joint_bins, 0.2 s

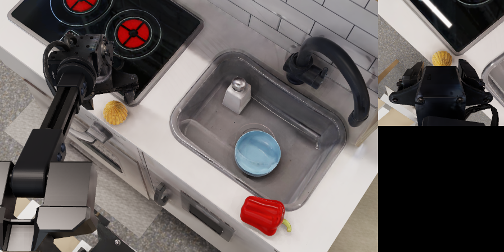R joints 37 8 27 1 53 -11, 231 175 64, 1 1 -100, 74 -67 0, 53. Camera 70 -106 763, 27 21 -94, 61 -79 0

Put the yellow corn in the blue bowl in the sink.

126 134 132 128 117 126 255
